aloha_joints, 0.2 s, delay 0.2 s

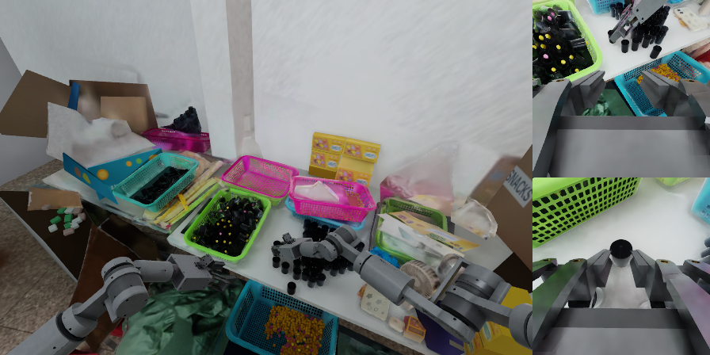R joints 137 -90 -118 -40 21 37 9, 738 -61 32, 60 33 -73, 48 -88 -1, 27. L joints 75 93 -62 -100 -11 65 0, 553 119 147, 44 -53 -73, -77 -63 0, 51. Torso joints 14. Base. Camera 101 -1 872, 79 -1 -61, -1 -100 0
[1.308, 1.627, -1.075, -1.753, -0.188, 1.141, 0.000, 0.69, 2.397, -1.569, -2.054, -0.705, 0.366, 0.644, 0.164, 0.36, 0.014, 0.000, 0.000, 0.000]

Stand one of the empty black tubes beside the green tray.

[1.308, 1.627, -1.076, -1.753, -0.188, 1.141, 0.000, 0.68, 2.399, -1.567, -2.040, -0.794, 0.339, 0.736, 0.189, 0.28, 0.014, 0.000, 0.000, 0.000]
